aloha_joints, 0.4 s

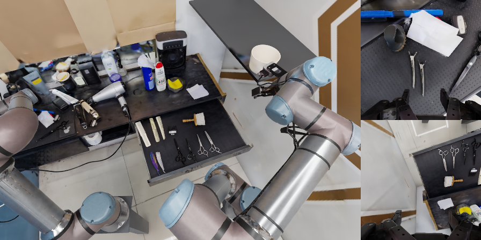R joints 44 -125 111 -95 -70 -41, 379 -372 409, 47 1 -88, 0 100 2, 88. L joints 131 -54 82 -117 -90 -122, 430 857 52, -2 -2 -100, -27 -96 2, 60. Camera -134 -2 1035, 54 -2 -84, -3 -100 1
[2.287, -0.937, 1.438, -2.046, -1.576, -2.137, 0.69, 0.770, -2.189, 1.938, -1.660, -1.221, -0.721, 1.00]

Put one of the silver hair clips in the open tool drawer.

[2.289, -0.932, 1.435, -2.045, -1.577, -2.138, 0.69, 0.770, -2.189, 1.938, -1.660, -1.221, -0.721, 1.00]
